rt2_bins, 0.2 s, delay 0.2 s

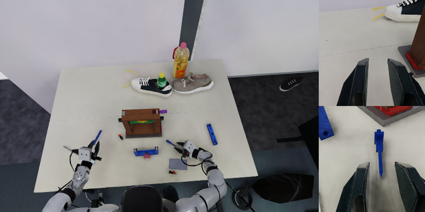R 321 -158 21, 51 78 -36, 84 -55 0, 26. L 320 252 151, 96 -20 -20, -21 -98 -3, 21. Camera 36 -40 1035, 47 -3 -88, -5 -100 1

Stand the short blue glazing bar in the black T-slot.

0 130 133 125 128 128 128 173 128 128 128 128 128 128 192
